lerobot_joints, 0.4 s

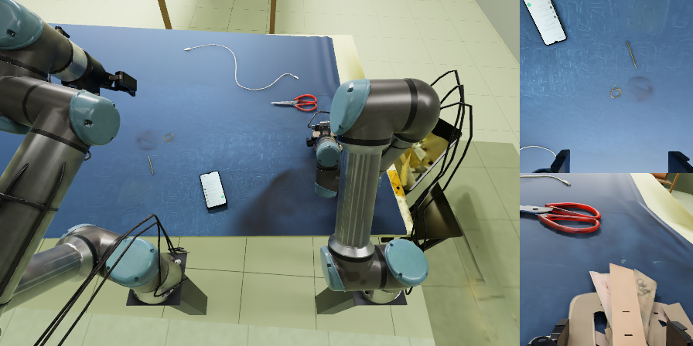R joints 92 -51 135 -224 -103 -184, 569 -254 16, 75 -19 -63, -8 -98 20, 87. L joints 72 -127 111 -104 -82 -16, 377 403 426, 50 -2 -87, 0 100 -2, 88. Camera -178 38 921, 53 -1 -85, 0 -100 1
{"right_j1.pos": 91.9, "right_j2.pos": -51.3, "right_j3.pos": 135.1, "right_j4.pos": -223.6, "right_j5.pos": -102.5, "right_j6.pos": -184.5, "right_grip.pos": 100, "left_j1.pos": 71.8, "left_j2.pos": -126.5, "left_j3.pos": 111.2, "left_j4.pos": -104.0, "left_j5.pos": -82.4, "left_j6.pos": -16.4, "left_grip.pos": 100}

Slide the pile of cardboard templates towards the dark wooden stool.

{"right_j1.pos": 88.6, "right_j2.pos": -51.4, "right_j3.pos": 136.5, "right_j4.pos": -225.3, "right_j5.pos": -100.0, "right_j6.pos": -186.7, "right_grip.pos": 100, "left_j1.pos": 71.8, "left_j2.pos": -126.5, "left_j3.pos": 111.2, "left_j4.pos": -104.0, "left_j5.pos": -82.4, "left_j6.pos": -16.4, "left_grip.pos": 100}
